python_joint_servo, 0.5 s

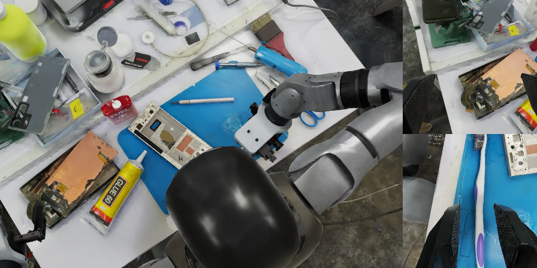R joints -22 -92 53 -38 25 7 38, 116 -120 52, -10 57 -82, 99 17 0, 29. L joints 0 48 51 -39 -2 80 -79, 233 285 174, 76 -29 -59, -34 -94 2, 82. Camera 36 41 1007, 15 -10 -98, -55 -83 0
right.servo_j([-0.385, -1.609, 0.929, -0.671, 0.438, 0.130, 0.659])
right.gripper.move(0.029)
left.servo_j([-0.005, 0.829, 0.891, -0.675, -0.029, 1.392, -1.373])
left.gripper.move(0.082)

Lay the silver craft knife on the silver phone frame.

right.servo_j([-0.576, -1.460, 0.942, -0.549, 0.749, 0.393, 0.451])
right.gripper.move(0.030)
